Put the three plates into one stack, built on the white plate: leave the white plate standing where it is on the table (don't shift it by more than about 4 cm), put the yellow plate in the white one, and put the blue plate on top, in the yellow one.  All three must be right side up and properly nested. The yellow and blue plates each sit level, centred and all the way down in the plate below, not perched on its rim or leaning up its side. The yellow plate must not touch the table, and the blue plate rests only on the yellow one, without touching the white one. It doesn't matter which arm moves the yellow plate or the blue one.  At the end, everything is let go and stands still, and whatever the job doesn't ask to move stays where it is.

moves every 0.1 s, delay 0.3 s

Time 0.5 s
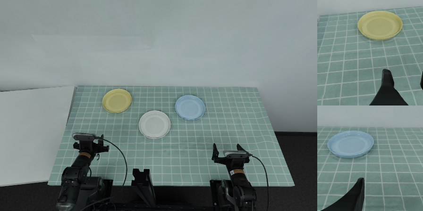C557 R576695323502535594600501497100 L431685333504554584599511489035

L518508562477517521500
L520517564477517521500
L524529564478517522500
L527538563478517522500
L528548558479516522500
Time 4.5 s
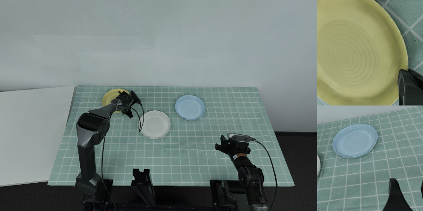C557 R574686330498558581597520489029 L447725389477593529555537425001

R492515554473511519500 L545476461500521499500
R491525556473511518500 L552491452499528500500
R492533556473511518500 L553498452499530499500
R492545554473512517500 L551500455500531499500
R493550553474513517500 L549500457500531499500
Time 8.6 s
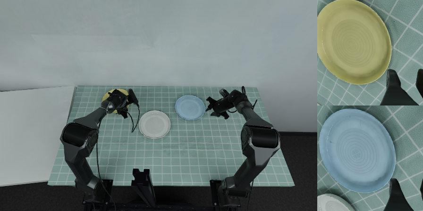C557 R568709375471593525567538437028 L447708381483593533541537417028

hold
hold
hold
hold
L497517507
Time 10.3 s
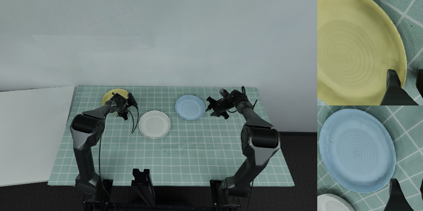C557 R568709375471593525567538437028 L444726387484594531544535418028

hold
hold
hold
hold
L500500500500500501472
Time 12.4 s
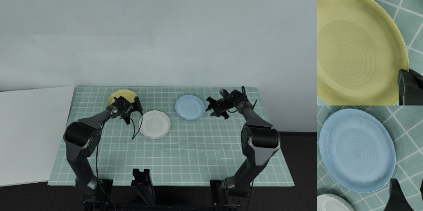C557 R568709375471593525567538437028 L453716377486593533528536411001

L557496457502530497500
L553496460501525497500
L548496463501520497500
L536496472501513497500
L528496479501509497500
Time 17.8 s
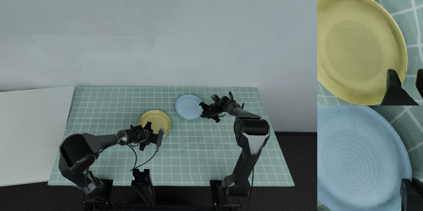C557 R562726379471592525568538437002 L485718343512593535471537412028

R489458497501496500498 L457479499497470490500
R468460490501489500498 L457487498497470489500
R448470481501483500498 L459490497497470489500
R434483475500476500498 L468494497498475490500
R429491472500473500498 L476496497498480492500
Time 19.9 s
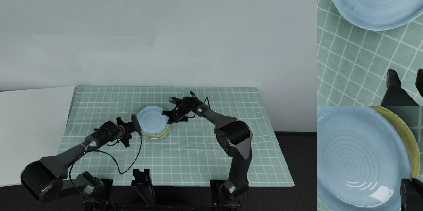C557 R512714362462592505591539487002 L461703342510592539533534412028

hold
hold
R504507500499500499498
R508514499499500497498
R508517499
R507517499
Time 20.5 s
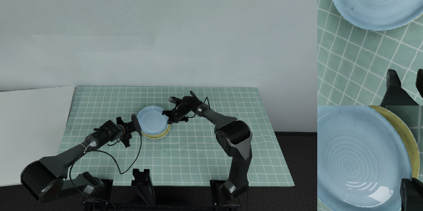C557 R512714362462592505591538486002 L461703343510592539533534412028

R505516500
R504514502
R503511503
R502508503
R502505502
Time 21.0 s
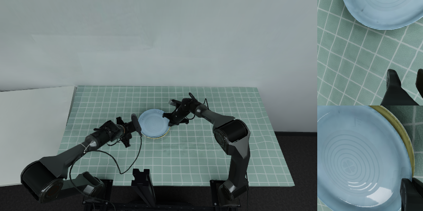C557 R514719361465594502593535486002 L461703343510592539533534412028

R502503502
R502503502
R502503501
R502503501
R501502501
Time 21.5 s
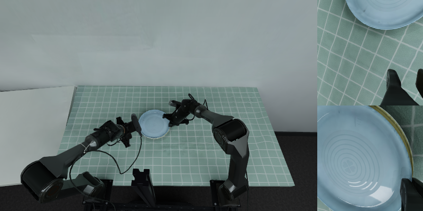C557 R514721361465594503593535487002 L461703343510592539533534412028

hold
hold
hold
hold
hold
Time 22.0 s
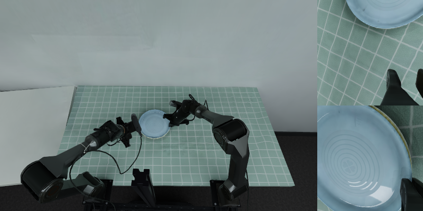C557 R514722361465594504593535486002 L461703343510592539533534412028

R500500500500500500526
R500500500500500500526
R500500500500500500519
hold
hold
hold
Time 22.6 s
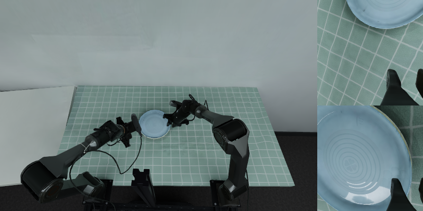C557 R514722361465593504592536486026 L461703343510592539533534412028

hold
R503495500
R504490500
R508479499
R511468498
R515457497
R518450497
R516456497
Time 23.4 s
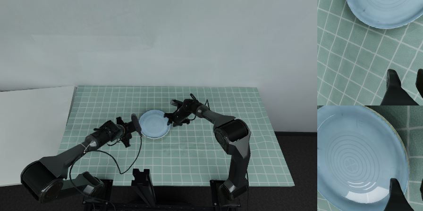C557 R515719362464593504592536486028 L461703343510592539533534412028

R514465497
R509480497
R505489498
R503494499
R502494499
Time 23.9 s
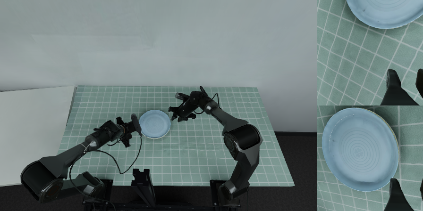C557 R520704361463593504592537486028 L461703343510592539533534412028

R502495500
R502494500
R501495500
R501497500
hold
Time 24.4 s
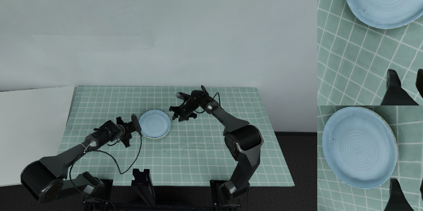C557 R521703361464593504592537486028 L461703343510592539533534412028

hold
hold
hold
hold
hold
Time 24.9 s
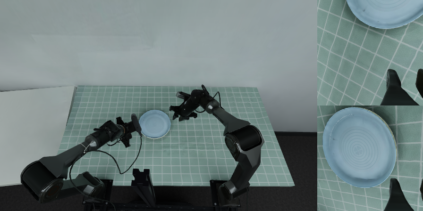C557 R521702361464593504592536486028 L461703343510592539533534412028

hold
hold
hold
hold
hold
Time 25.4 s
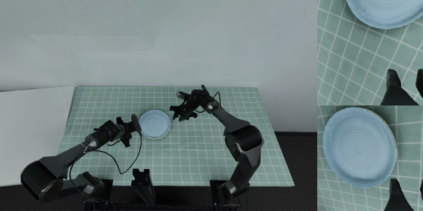C557 R521702361464593504592536486028 L461703343510592539533534412028

hold
hold
hold
hold
hold
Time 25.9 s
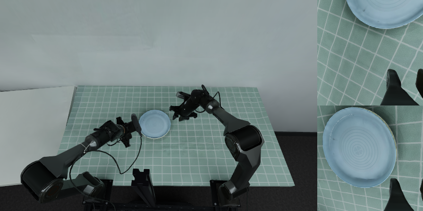C557 R521702361464593504592536486028 L461703343510592539533534412028

done
